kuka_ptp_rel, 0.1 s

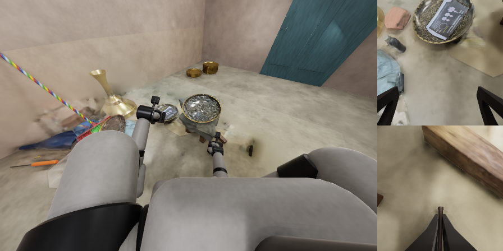R joints 18 -24 11 -82 -25 23 3, 550 -146 14, 69 -16 -70, -22 -98 0, 5. L joints 0 21 3 -127 7 75 -2, 582 278 291, 72 13 -68, -5 -97 -23, 89. Torso joints 17. Base. Camera 64 60 740, 69 0 -72, 0 -100 0

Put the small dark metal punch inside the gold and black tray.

R: PTP_REL {A1 0.13, A2 0.30, A3 0.00, A4 -1.18, A5 0.00, A6 1.14, A7 -1.62}
R: GRIP(0.0)
